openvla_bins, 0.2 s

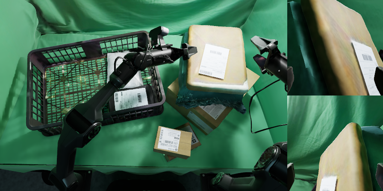R 397 -161 677, -37 -70 61, 51 40 76, 100. L 151 -165 737, 83 -25 51, 53 3 -85, 100. Camera 886, -2 -40 -92

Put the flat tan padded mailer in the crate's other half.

129 132 135 127 118 131 255 134 131 126 131 128 130 255
